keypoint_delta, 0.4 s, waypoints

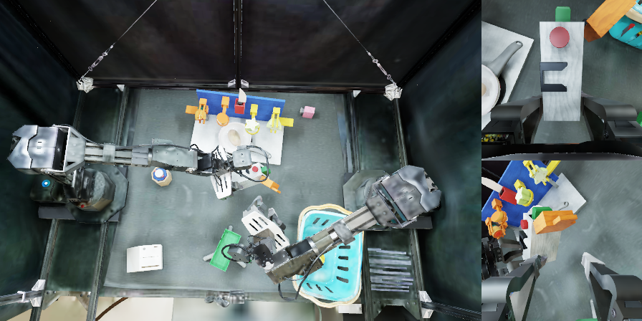R 71 834 133, -3 68 74, 62 59 -51, 47. L -3 899 221, 55 83 0, 18 -12 -98, 40. Camera 1043, 1 95 30, 100 -1 0

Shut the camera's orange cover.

R498499501529530474469474522 L500499499493506539507497461
